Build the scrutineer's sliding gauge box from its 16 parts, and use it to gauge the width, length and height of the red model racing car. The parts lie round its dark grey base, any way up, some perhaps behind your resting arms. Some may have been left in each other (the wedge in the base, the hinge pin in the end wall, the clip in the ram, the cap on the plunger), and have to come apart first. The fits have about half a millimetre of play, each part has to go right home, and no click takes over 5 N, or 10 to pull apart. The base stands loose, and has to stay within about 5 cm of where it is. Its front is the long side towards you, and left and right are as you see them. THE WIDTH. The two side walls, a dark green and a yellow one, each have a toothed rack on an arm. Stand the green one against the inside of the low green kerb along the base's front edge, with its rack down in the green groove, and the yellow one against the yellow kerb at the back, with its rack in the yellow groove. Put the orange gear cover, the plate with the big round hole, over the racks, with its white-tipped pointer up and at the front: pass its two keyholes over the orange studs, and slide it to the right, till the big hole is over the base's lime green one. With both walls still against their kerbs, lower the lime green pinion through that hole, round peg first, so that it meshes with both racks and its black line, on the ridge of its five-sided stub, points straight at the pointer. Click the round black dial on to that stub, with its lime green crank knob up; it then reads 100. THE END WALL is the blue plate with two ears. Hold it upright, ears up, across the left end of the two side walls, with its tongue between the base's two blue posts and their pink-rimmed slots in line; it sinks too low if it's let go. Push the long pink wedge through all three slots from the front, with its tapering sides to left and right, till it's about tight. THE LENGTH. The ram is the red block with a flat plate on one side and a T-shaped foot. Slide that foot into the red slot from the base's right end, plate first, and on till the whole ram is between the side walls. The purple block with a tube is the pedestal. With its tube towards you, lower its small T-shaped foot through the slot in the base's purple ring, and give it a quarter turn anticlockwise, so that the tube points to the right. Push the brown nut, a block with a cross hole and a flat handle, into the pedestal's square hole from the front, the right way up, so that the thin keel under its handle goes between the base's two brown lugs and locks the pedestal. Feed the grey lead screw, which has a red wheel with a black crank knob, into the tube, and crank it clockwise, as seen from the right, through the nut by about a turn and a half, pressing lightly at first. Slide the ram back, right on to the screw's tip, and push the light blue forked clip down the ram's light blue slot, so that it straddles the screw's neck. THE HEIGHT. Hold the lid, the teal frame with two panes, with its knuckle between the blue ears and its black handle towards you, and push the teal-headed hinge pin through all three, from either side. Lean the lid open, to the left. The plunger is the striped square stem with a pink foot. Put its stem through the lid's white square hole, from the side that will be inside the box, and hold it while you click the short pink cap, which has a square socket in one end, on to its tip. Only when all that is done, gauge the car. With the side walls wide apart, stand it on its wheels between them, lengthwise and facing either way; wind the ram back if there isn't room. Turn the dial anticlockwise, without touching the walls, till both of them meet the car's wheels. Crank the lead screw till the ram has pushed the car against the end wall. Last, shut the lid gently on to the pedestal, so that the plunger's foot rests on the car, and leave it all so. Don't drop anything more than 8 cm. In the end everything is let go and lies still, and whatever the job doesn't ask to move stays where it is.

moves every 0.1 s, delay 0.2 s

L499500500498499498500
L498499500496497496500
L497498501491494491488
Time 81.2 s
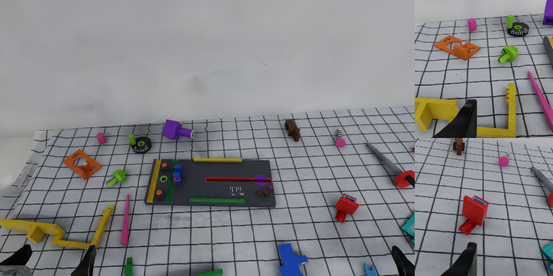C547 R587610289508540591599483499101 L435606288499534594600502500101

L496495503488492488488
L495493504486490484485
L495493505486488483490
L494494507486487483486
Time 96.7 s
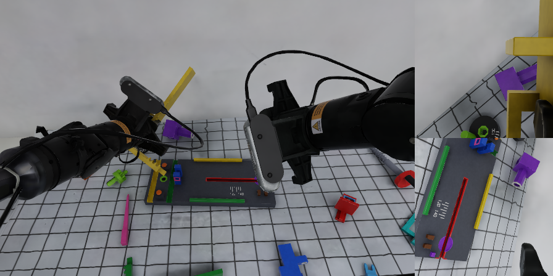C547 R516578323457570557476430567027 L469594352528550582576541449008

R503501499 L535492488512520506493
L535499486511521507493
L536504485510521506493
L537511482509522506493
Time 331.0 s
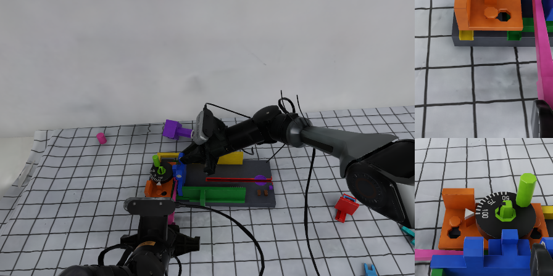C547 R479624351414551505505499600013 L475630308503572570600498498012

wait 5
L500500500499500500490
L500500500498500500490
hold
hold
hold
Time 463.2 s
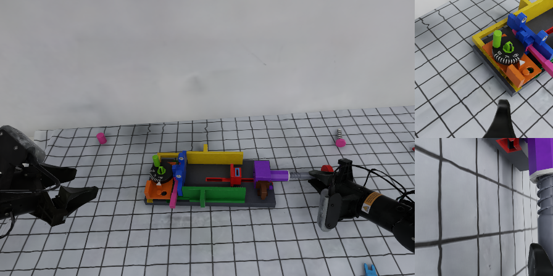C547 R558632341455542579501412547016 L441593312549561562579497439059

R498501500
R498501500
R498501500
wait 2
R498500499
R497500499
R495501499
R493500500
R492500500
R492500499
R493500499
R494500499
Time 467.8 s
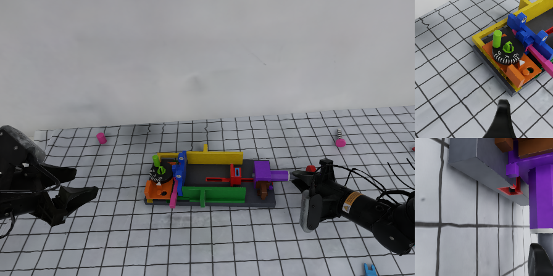C547 R548632340453541578500412547016 L441593312549561562579497439059

R503501501
R503500500
R502500500
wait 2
R501500500500500500514
R501500500499500500514
R501500500500500500511
R498498500
R497497501
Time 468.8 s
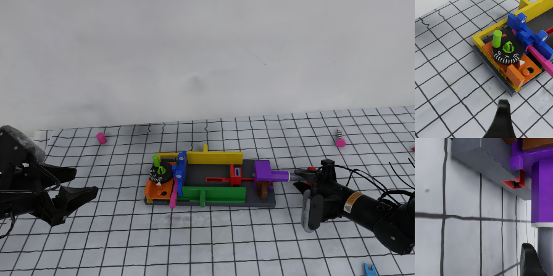C547 R550633340454543578499412548028 L441593312549561562579497439059

R497497501
R499495499
R501494497
R505492490
R509489485
R511483481501500501506
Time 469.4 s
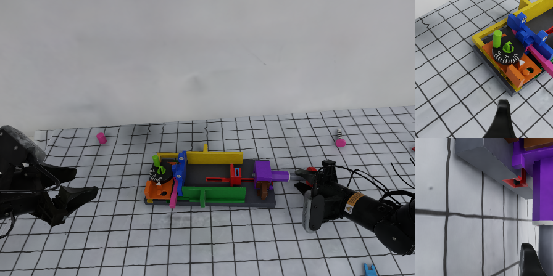C547 R550632339454543578499412548028 L441593312549561562579497439059

R512479480500501500506
R513477485496503498509
R515480489492506496507
R519495491486509495500
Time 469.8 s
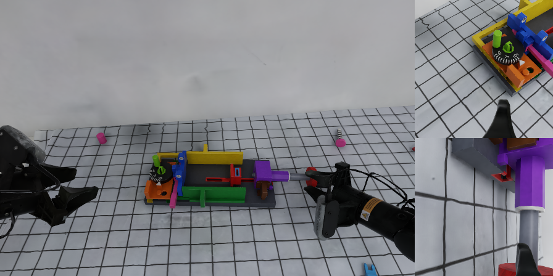C547 R554625333455542579499412547036 L441593312549561562579497439059

R521507493483510495500
R516510496486508496500
R514507498489507496500
R513504499492507496500
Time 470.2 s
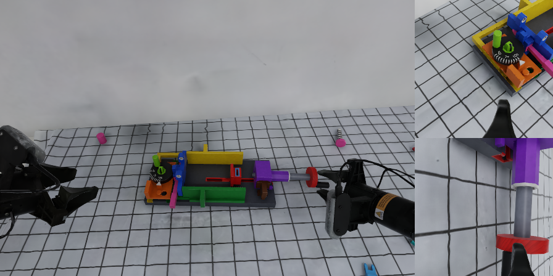C547 R560624330464556575500420560039 L441593312549561562579497439059

R512503500493506497500
R510503500494505497500
R509501500495505498500
R508500500496505498500
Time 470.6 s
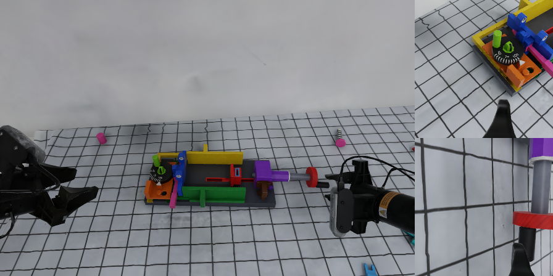C547 R564626329472564572501426567039 L441593312549561562579497439059

R509500500496505498500
R507500501497504498500
R504499502498503499500
R501498502
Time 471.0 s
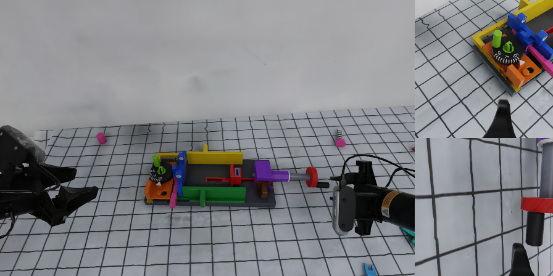C547 R567627329477567570503428570039 L441593312549561562579497439059

R500497503
R500497503
R500497503
R500498502
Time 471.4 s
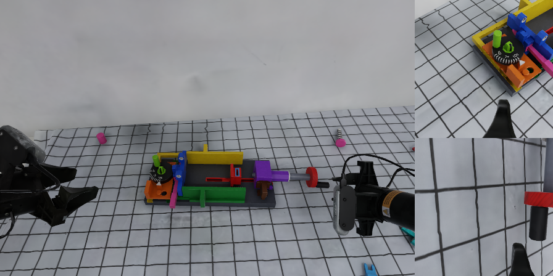C547 R567627329478568570504429570039 L441593312549561562579497439059

hold
hold
hold
R496505504
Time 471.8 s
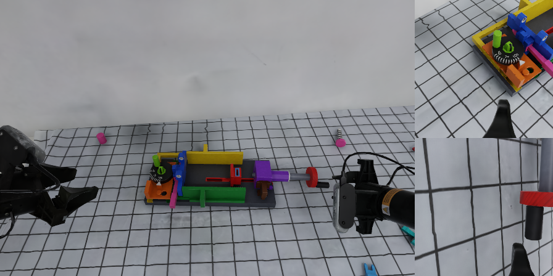C547 R567627329478568570504429570039 L441593312549561562579497439059

R493510508
R493514512500500501500
R494514513
R495511513
R495509512
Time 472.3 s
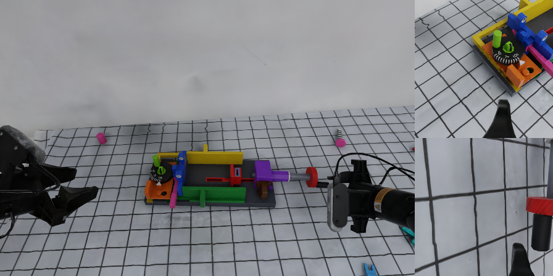C547 R565631332478569569504430571039 L441593312549561562579497439059

R497505508
R497505507
R497505507
R497506508
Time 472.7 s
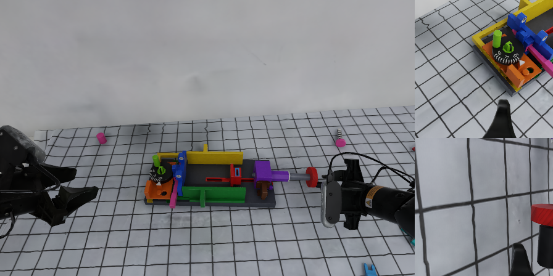C547 R565633334478569569504430571039 L441593312549561562579497439059

R497505508
R498504507
R498504506
R498502504
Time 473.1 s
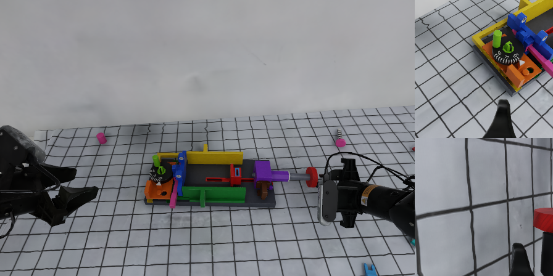C547 R564634336478569569504430571039 L441593312549561562579497439059

R499501503
R499501502
R499501502
R499501502502499500461
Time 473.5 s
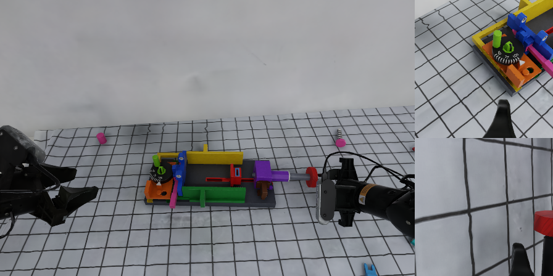C547 R564635336478569569504430571039 L441593312549561562579497439059

R500500502501500500461
R500500501501500500475
R501501500500500500488
R500501499500500500488
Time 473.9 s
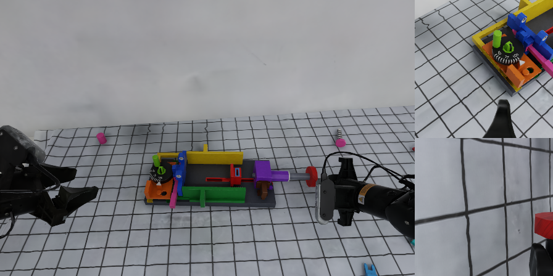C547 R563635337477568570504429570013 L441593312549561562579497439059

R500500499500500500488
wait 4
R500498499
R500496499
R501492501
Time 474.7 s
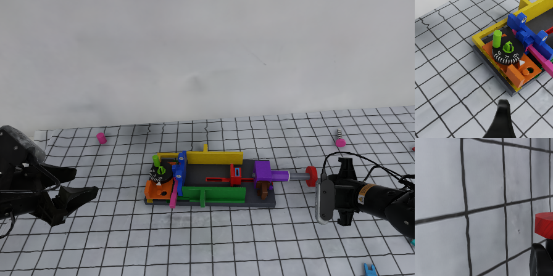C547 R563635337477568570503429570013 L441593312549561562579497439059

R502488502
R502487506
R502487509
R502490513
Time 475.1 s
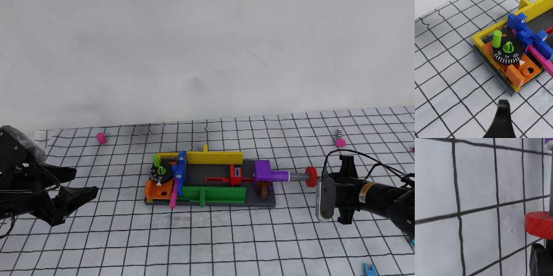C547 R563632338477568570504429570013 L441593312549561562579497439059

R503492516
R501495512
R498498508
R497500504
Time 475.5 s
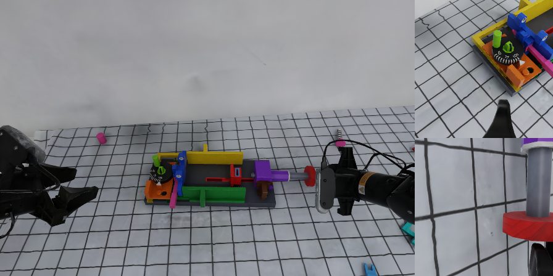C547 R563630342476567570503428570013 L441593312549561562579497439059

R498500503
R499500504
R501501506
R501504510
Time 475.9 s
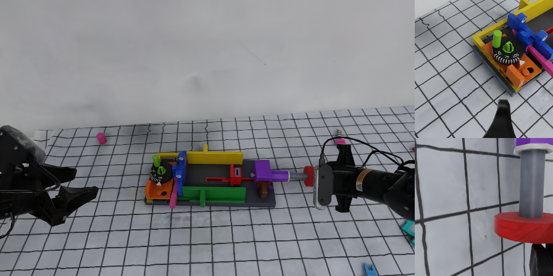C547 R562629342477567570504428570013 L441593312549561562579497439059

R500506514
R499511513
R499515510
R499516505
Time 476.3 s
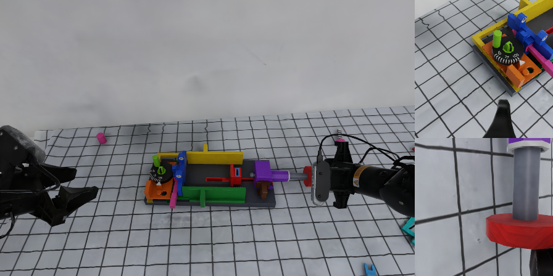C547 R562632346477567570505429570013 L441593312549561562579497439059

R498516501
R498513499
R498511496
R498509493
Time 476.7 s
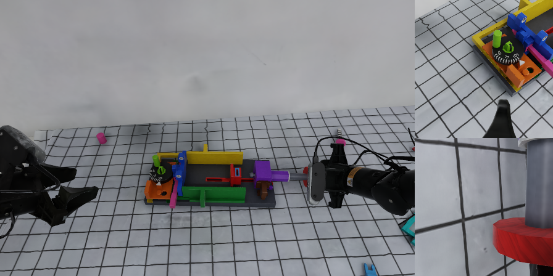C547 R562636347478567571505428570013 L441593312549561562579497439059

R498509492
R497509491
R497510490
R497510488
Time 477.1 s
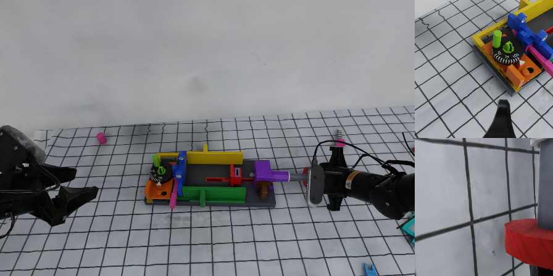C547 R562636347478566572506427568013 L441593312549561562579497439059

R497510488497498499490
R497510489497498499490
R497510489496498499490
R497510489496498499490
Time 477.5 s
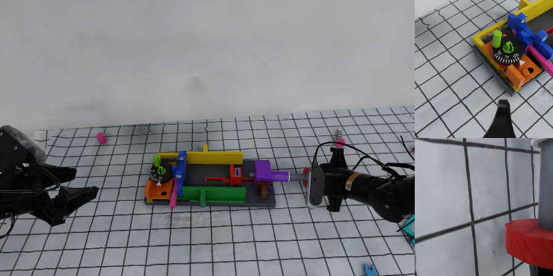C547 R562636347478565573506426567013 L441593312549561562579497439059

R497510489496498499490
R497510489496498499490
R497508491497498499490
R497508492497498499490
R497507492497498499490
R497507492497498499490
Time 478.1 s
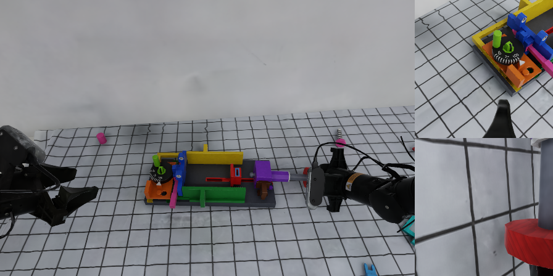C547 R562636347478565573507426567013 L441593312549561562579497439059

R497507492497498499490
R497507493497498499490
R497507493497498499490
R497507493497498499490
R497507492497498499490
R497507492497498499490
R497507493497498499490
R498507494497498499490
R499506496497498499490
R500501500497498499490
R501496504497499498490
R502492502496499498490
R503486502498499498490
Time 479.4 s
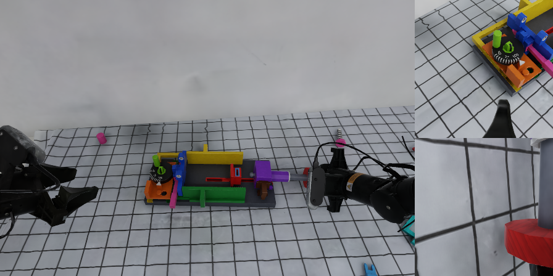C547 R562637346477567571507428569013 L441593312549561562579497439059

R503484502
R503483502
R503485504
R503487504
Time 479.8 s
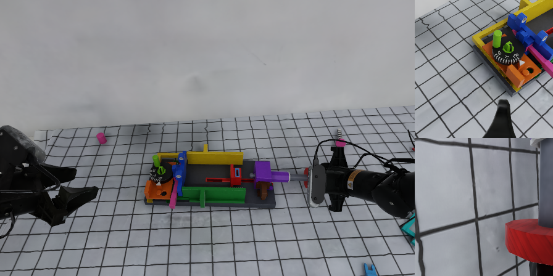C547 R562635345477569569506431572013 L441593312549561562579497439059

R503491504
R503493504
R503494504
R504494504
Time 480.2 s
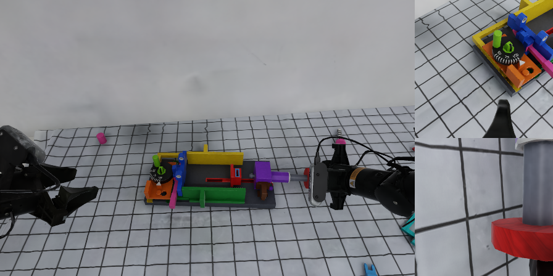C547 R562634346477568570506430571013 L441593312549561562579497439059

R501495504
R499496503
R497497503
R496497503
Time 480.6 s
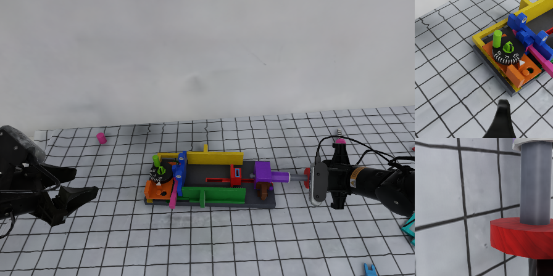C547 R562633346477568570505429571013 L441593312549561562579497439059

R496497503
R497497504
R497497504
R497497504
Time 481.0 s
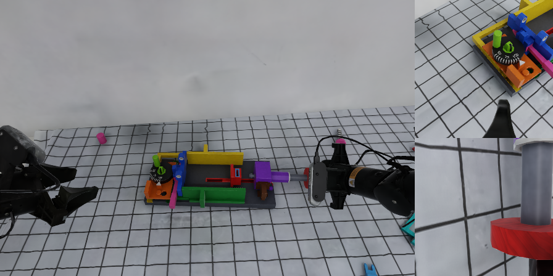C547 R562633346478568570505430571013 L441593312549561562579497439059

R497497504
R497497503
R497498503
R498498502
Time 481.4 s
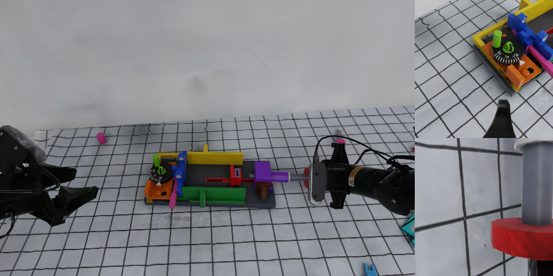C547 R562633346478568570504429571013 L441593312549561562579497439059

R498498502
R498499501
R498499501
R498499501
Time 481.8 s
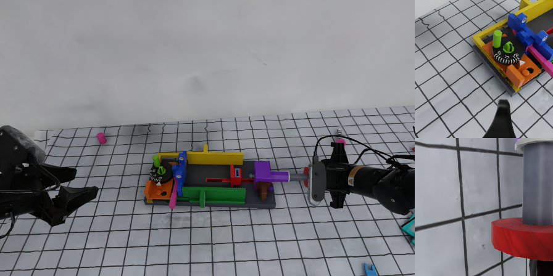C547 R562633346478568570503429570013 L441593312549561562579497439059

R498499501
R499499501
R499499501
R499499501
R499499501
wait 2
R498501502
R498503503
R498508503
R497513503
R497514499
R496512495
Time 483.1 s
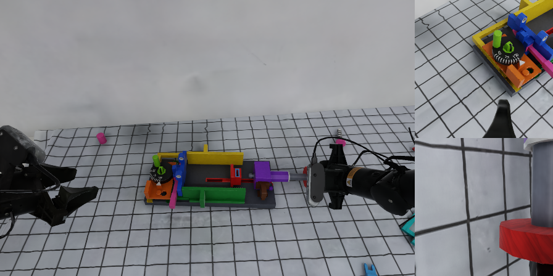C547 R561635346478569569504430571014 L441593312549561562579497439059

R496509494
R496507492
R496507490
R495507487
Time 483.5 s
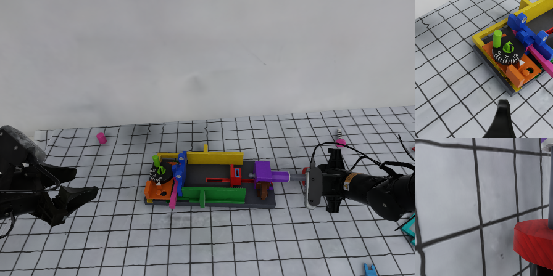C547 R561638346478567571507428569013 L441593312549561562579497439059

R495507486499497499490
R494506484498497498490
R494506483498497498490
R494506483497497498490
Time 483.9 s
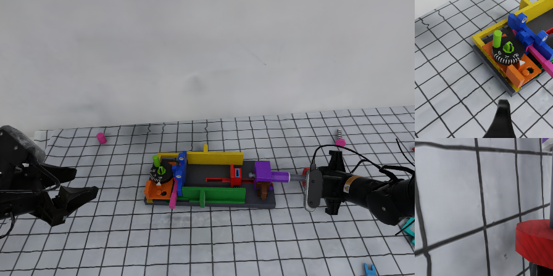C547 R561638345479566572508427568013 L441593312549561562579497439059

R494506484497496498490
R494506485497496498490
R494506485497496498490
R494506485497495498490
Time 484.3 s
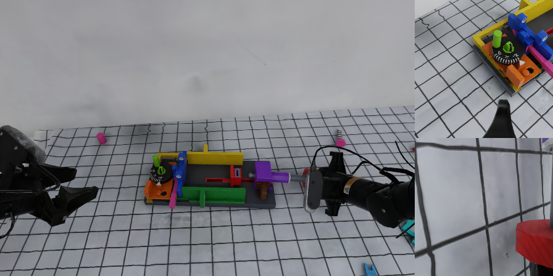C547 R562638345480565573509427568013 L441593312550561562579497439059

R494506485497495498490
R494506486497496498490
R494506486497496498490
R494506486497495498490
R494506486497495498490
R494506486497496498490
R494506486496496498490
R494506486496495498490
R494506486497496498490
R494506486497496498490
R494506486497495498490
R494506486496495498490
R495507488496496498490
R496507490496496498490
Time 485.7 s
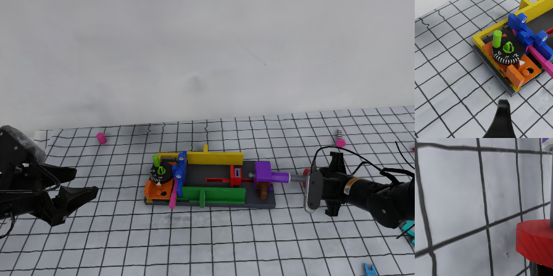C547 R562638345479565573509427568013 L441593312550561562579497439059

R497505496496496498490
R498503501497496498490
R498503501497496498490
R499497503498497498490
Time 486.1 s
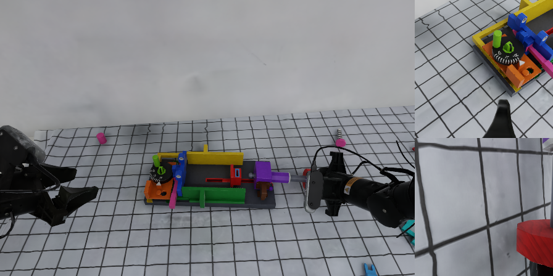C547 R561638345478566572508428569013 L441593312549561562579497439059

R501493506498498498490
R501491505499498498490
R502490505
R502491504
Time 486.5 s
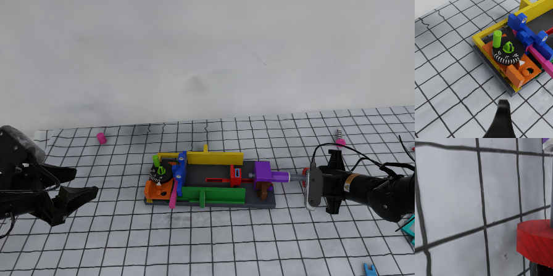C547 R561638346478569569506430571013 L441593312550561562579497439059

R502491504
R502491504
R502491504
R502491504
